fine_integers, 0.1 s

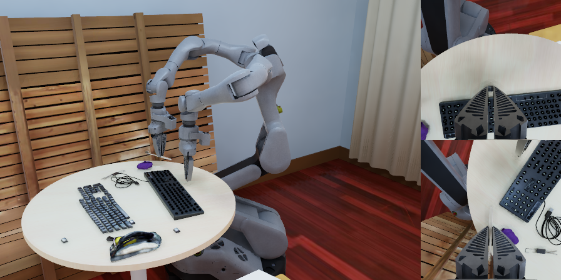R 329 83 65, 1 0 -100, 56 83 0, 8. L 184 287 36, 4 5 -100, -33 94 4, 13. Base. Camera 103 1923 809, -1 -94 -34, -100 1 0
32874,8268,6524,9205,29975,-34,846,18380,28738,3602,-5095,30529,745,1345,0,0,0

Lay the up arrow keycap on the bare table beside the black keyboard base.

32892,8252,6513,9205,29974,-34,333,17437,28670,2436,-5143,30721,756,866,-18,4,7
